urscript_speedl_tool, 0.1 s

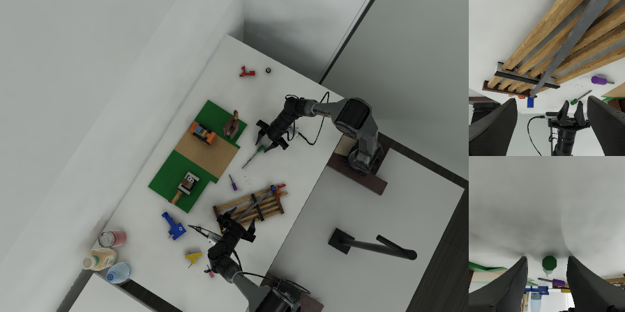R 109 1422 278, -46 74 -49, 73 0 -68, 37. L 34 1371 14, 38 71 60, -84 0 54, 69. Camera 1440, 0 99 17, 100 0 0

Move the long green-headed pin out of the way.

speedl(in_tool([0.000, 0.000, 0.000, 0.00, 0.00, 0.00]), a=5) # right
rq_move(255) # right
speedl(in_tool([0.000, 0.000, 0.000, 0.00, 0.00, 0.00]), a=5) # left
rq_move(53) # left
